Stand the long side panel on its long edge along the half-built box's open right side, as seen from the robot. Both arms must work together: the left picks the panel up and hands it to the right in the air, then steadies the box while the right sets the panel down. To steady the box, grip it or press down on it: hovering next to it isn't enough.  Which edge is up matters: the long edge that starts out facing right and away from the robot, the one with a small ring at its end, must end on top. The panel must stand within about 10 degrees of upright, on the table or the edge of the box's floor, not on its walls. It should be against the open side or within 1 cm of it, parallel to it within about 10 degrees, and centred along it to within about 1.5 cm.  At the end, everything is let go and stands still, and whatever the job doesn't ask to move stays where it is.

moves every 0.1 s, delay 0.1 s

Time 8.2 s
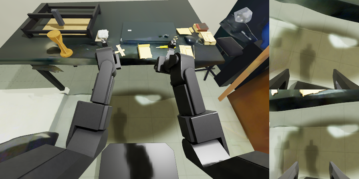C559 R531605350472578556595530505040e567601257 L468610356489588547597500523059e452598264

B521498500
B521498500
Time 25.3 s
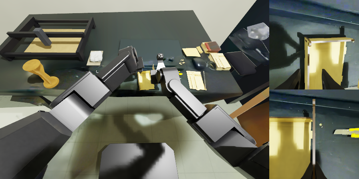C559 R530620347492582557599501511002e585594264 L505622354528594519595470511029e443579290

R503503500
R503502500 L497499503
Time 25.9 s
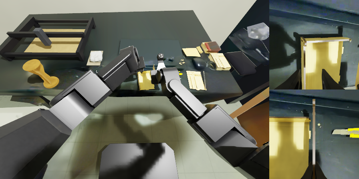C559 R531621347493582557599501511002e585594264 L506621355528594520595470510029e443578291

L499502499
hold
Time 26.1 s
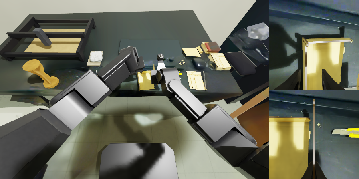C559 R531621347493582557599500511002e585594264 L506621355527594519595470510029e443578291

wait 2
R500503500 L500505501499500506500
R500506499 L500509502499501512500
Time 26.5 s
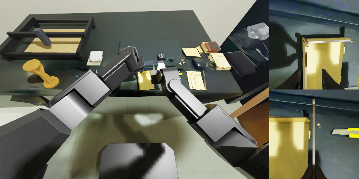C559 R531621347493582557599500511002e585594264 L505622355526595519595472511029e443578292

R500510498500501500499 L503509504499502514500
R500513496 L509508502499503513500
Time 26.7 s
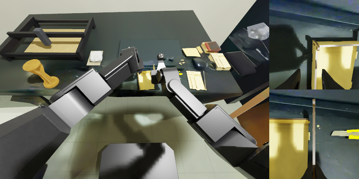C559 R531621348494581558599500511002e585594264 L503624355516597519598482511029e444576294

R499514495 L509511501499502512500
R498512497 L507513500499501510500e519488512
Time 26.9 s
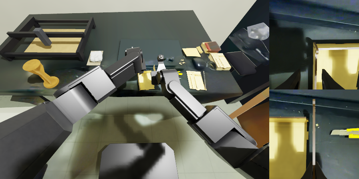C559 R532623347494581558599500510002e585595264 L504626356508598518599491510029e448573296

R498509498 L505511500499501508500e515489510
R497510497 L504507501500502505500
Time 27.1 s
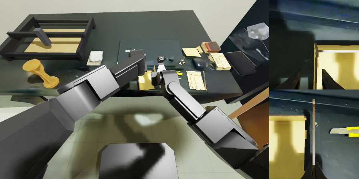C559 R532624347495581559600499510002e585595263 L504629355501599516599497510029e450571298

R497511497 L506505501
R497510496 L508504499
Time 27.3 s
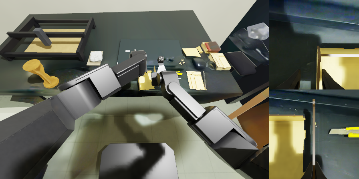C559 R533625348496581559600498510002e585595263 L503630356498599517600501510029e451570299

R495509496 L508503497
R495508497 L509503497
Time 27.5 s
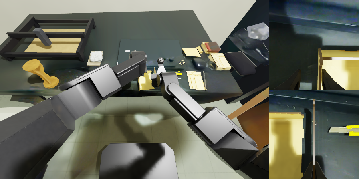C559 R533626348496581559600498510002e585595262 L503631357497599517600501510029e452570299

R494509497 L509503497
R495509496 L509503496e503497503
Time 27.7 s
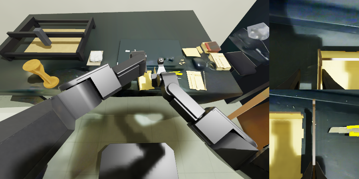C559 R533627348496581559599498510002e585595262 L503631357497598517600501509029e452570299

R494507496 L509502496499501498471e503497503
R494505496 L505498500501502500471
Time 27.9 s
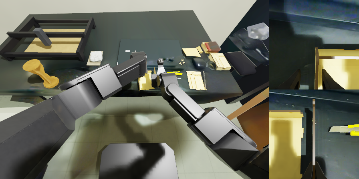C559 R533628347496581559599498510002e585595262 L504632356499599515600500509022e452570299

R494503497 L504496502501500500485
R494503498 L504497501
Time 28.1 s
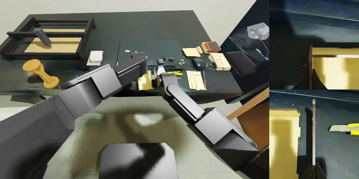C559 R533628347496581559599498510002e585595262 L504632356498599516600500509002e452570300

R494503497 L505498500
R496503498 L505498500
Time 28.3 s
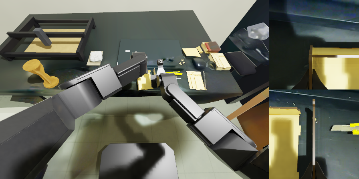C559 R532629347495581558599499510002e584596262 L504632356498599516600501509002e452570300

R499502499 L504499500
L504501499
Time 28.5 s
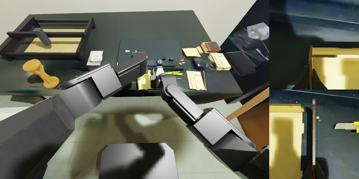C559 R532629347495582558599499510002e584596262 L504632356498599516600500509002e453569300

L502502499
L501502499
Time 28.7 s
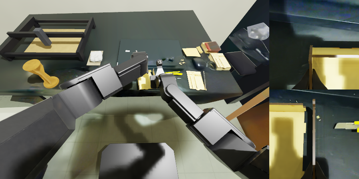C559 R532629346495582558599499510002e584596262 L505631356498599517600500509002e453569300

L500502499
L500502499
L500502499
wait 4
R498501500 L500503500498500500498
R497502501 L500504500497500499498
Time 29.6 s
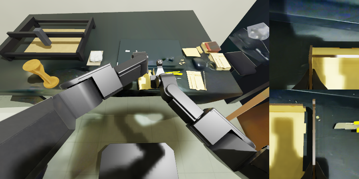C559 R532629347495582558599500510002e584596262 L505632356498599516600500509002e453569300

R496502500 L499503501497500500498
R495502500500501500499 L498504500496500500498
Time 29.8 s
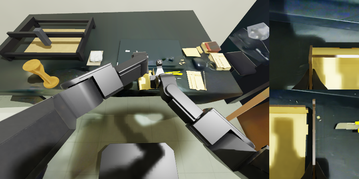C559 R531630347494582558599500510002e583596262 L506632356499599515600500508002e454569300

R496503500 L497504500497499500498
R495504500 L497505499
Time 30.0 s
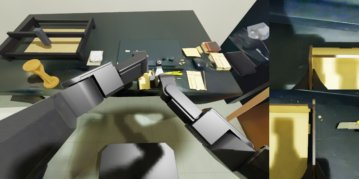C559 R530630347494582557600500509002e583596262 L506632356499599513600500508002e454568301

R498504500 L496505499
R498505500 L496505498e498496503
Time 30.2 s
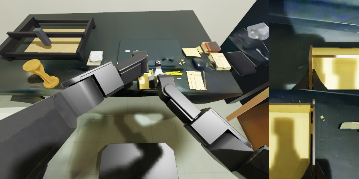C559 R530631347494582557600501509002e582596262 L506632356499599513600500508002e454568301

R498503500 L496504498e498496503
R497503499 L495504499
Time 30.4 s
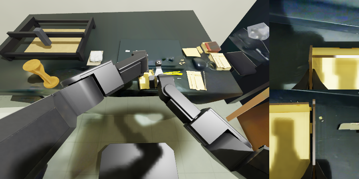C559 R530631347495581558600501508002e582596262 L506632357500599512600498509002e454567301

R498503498 L497503499
R499503498 L498503498
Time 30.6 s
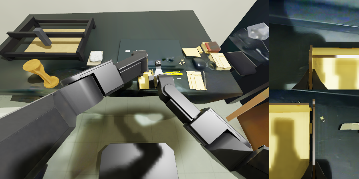C559 R530631347495581558600501508002e582597262 L506632357499599512600500509002e454567302

R499503499 L498503498
R499503498 L500503497
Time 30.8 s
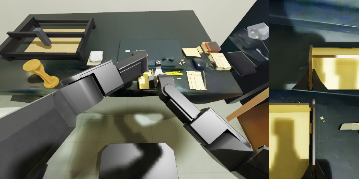C559 R530631347495581558600501508002e582597262 L506632357499599512600500509002e454567302

R499503498 L499503498
R499503498 L499503498
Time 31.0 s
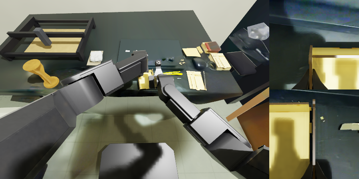C559 R530631347495581558600501508002e582597262 L506632357499599512600499509002e454567302

R499503499 L499502498
R499503499 L499502498
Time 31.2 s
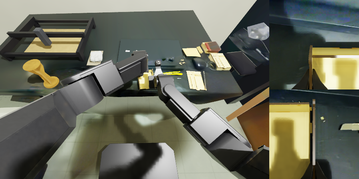C559 R530631347495581558600500509002e582597262 L506632357500599512600499509002e454567302

R500502499 L499502498
R500502499 L499502499
R500502499 L499502499
R500502499 L499502499
R500502499 L499502499
R500502499 L499502499
R500502499 L499502499
R500502499 L499502499
R500502499499500500523 L499502499
R500502499499500500523 L499502499
R500501500500501500517 L499502499
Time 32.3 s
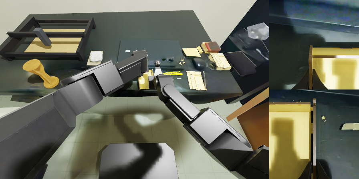C559 R530632347495581558600500509013e582596262 L506632357499599512600499509002e454567302

hold
hold
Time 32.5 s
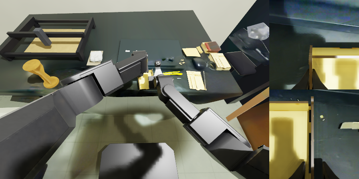C559 R530632347496582558600499508022e581596262 L506632357499599512600500509002e454567302

hold
hold
R499491498 L500500499500500500528
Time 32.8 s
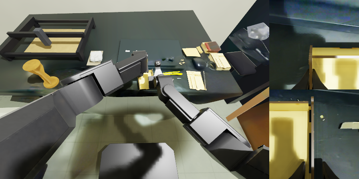C559 R530632347495582558600500508022e581597262 L506632357499599512600500509002e454567302

R501483496 L500499499500500500528
R503473492 L500499501500500500521
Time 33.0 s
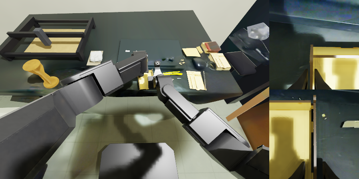C559 R529632346496583556600500508023e581597262 L505632356499599511600500509017e454567302

R502463491503499500500 L503499501
R504460491504499500500 L500479501
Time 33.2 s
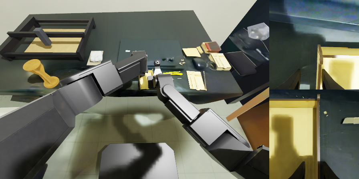C559 R529628344496584555600500508023e581597262 L505633356499599511600500509028e454567302

R504461491504499500500 L497458501
R503461490504499501500 L486446508505502500500
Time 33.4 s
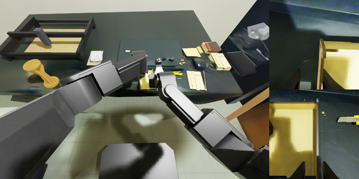C559 R529622341496584555600500508023e583596262 L504631352499600506599501511029e452566302

R503460491504499501500 L478439516508503499500
R504471496504500500500 L484458514507502499500e474472512
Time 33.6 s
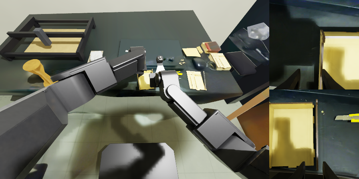C559 R529617339495584554600500508023e584596262 L501623352499600506599501510029e447563303

R503482501504500500500 L496478510506501499500e490482508
R503489503503500500500 L506486508505502501500
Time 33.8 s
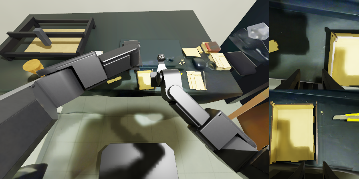C559 R529614337495583555600500509023e585596262 L496619353499600507599500511029e441559305

R503489504503500500500 L508486508505502499500
R503489504504500500500 L508486509505502499500
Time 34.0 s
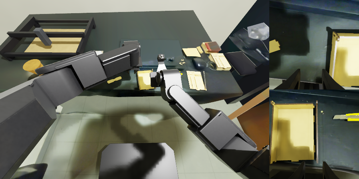C559 R529614337495583555600500509023e585596262 L496619353498600507599501510029e441558305

R503489504504500500500 L508485509504502499500
R504492503 L506488508503501499500
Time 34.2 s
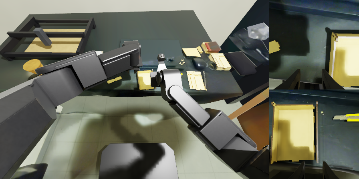C559 R529613337495583556600500509023e585595262 L496618353498600509600501510029e441558305

R503496503 L505492506
R501498502 L503497501
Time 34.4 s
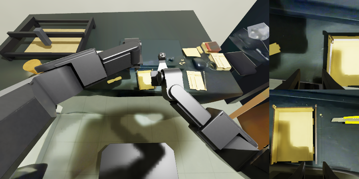C559 R530611338495582557600500509023e585595262 L497616355499599510600500509029e441557306

hold
hold
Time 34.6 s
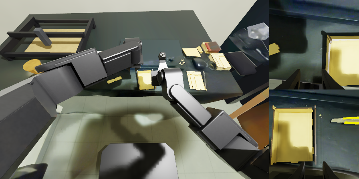C559 R530611338495582557600500509023e586595262 L497616355499599511600500509029e442557306

hold
hold
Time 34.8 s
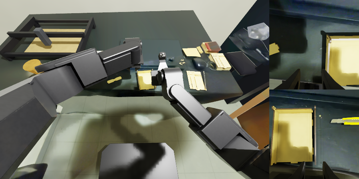C559 R530611338495582557600500509023e586595262 L497615355499599511600500509029e442557306

hold
hold
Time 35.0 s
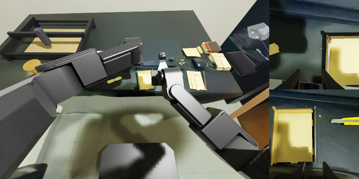C559 R530611338495582557600500509023e586595262 L497615355499599511600500509029e442557306

hold
hold
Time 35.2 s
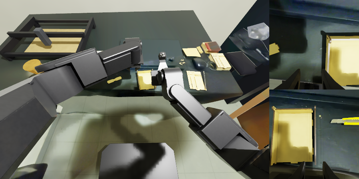C559 R530611338495582557600500509023e586595262 L497615355499599511600500509029e442557306

hold
hold
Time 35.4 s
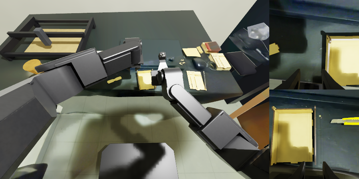C559 R530611338495582557600500509023e586595262 L498615355499599511600500509029e442557306

hold
hold
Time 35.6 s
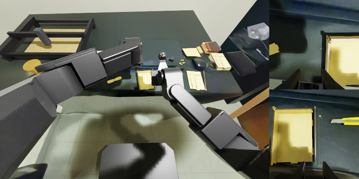C559 R530611338495582557600500509023e586595262 L498615355499599511600500509029e442557306

hold
hold
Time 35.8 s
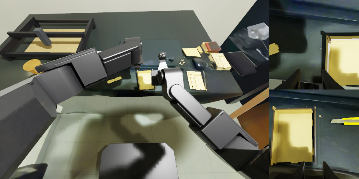C559 R530611338495582557600500509023e586595262 L498615355499599511600500509029e442557306

done
